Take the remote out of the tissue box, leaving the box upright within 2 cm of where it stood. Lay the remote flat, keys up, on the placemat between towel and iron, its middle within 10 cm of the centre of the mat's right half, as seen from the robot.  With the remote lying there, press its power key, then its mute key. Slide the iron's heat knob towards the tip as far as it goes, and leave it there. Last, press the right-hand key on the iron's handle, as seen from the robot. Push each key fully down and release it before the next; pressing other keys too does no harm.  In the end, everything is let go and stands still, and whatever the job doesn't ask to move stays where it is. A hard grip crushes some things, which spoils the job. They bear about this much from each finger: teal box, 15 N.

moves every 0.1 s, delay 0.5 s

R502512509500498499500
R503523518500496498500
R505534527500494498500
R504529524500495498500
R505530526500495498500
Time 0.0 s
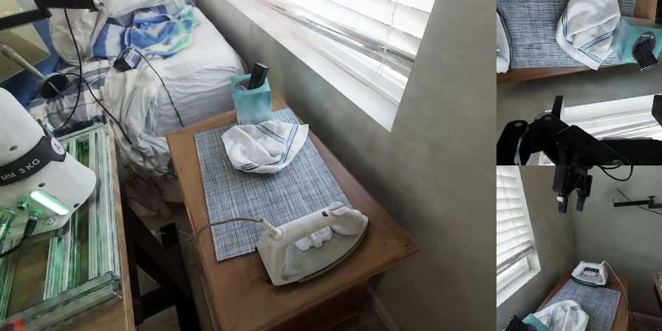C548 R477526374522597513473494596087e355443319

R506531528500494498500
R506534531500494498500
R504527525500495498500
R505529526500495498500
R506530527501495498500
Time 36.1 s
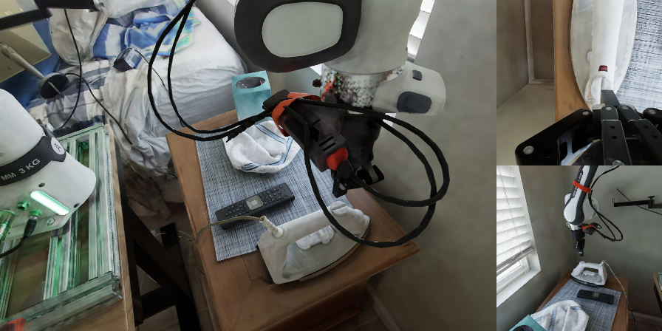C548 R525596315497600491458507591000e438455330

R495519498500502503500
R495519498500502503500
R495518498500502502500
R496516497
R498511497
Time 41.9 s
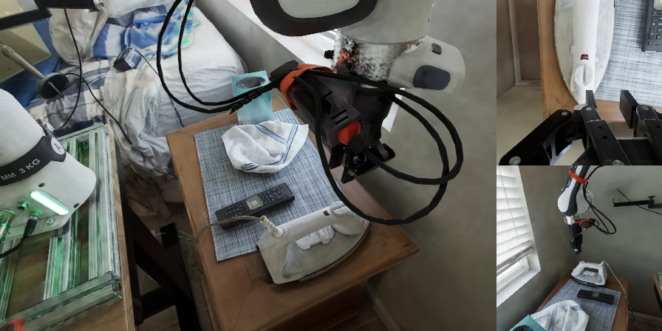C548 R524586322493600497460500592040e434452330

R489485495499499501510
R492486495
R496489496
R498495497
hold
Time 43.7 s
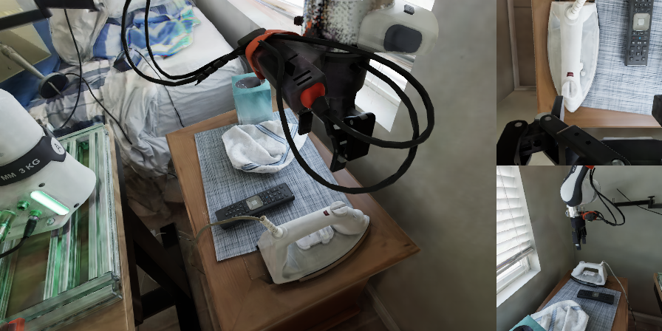C548 R516579322491600496459500591087e425446330

hold
hold
hold
hold
hold
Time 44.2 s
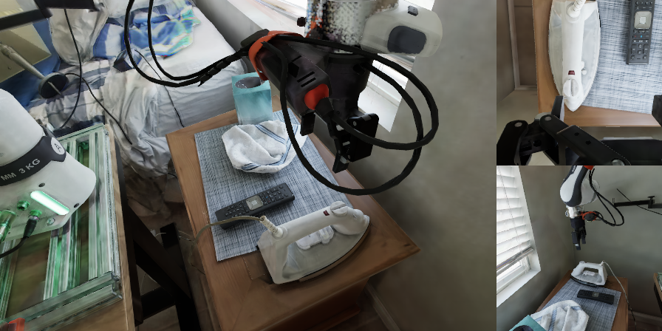C548 R517580322491600496459500591087e425446330

hold
hold
hold
hold
hold
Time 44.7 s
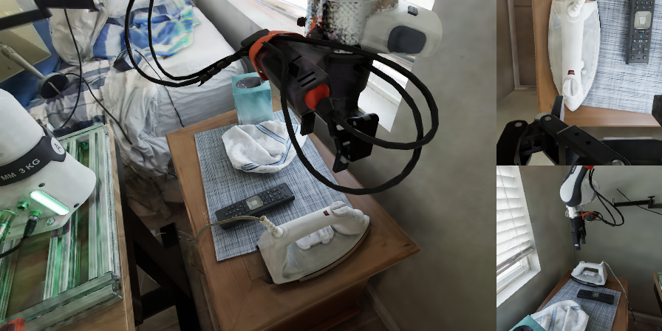C548 R517580322491600496459500591087e425446330

hold
hold
hold
hold
hold
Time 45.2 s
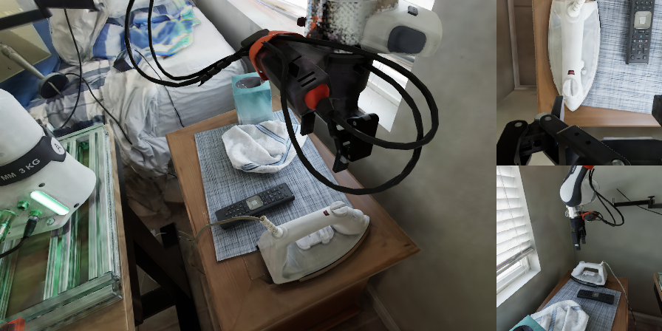C548 R517580322491600496459500591087e425446330

done
